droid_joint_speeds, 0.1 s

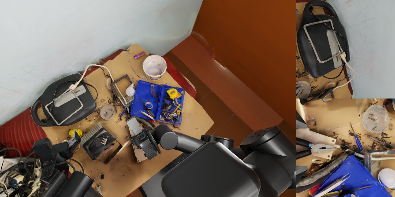R joints 1 0 40 -109 -69 52 -84, 314 50 108, 44 0 -90, 0 -100 -1, 64. L joints 1 12 14 -135 -23 73 -52, 469 328 280, 80 -21 -56, -27 -96 -2, 107. Camera 204 56 1033, 25 -17 -95, -55 -84 0

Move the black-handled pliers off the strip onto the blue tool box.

[-0.08, -0.06, 0.09, 0.39, 0.29, -0.25, 0.46, 0.40, 0.00, 0.00, 0.00, 0.00, 0.00, 0.00, 0.00, 0.00]
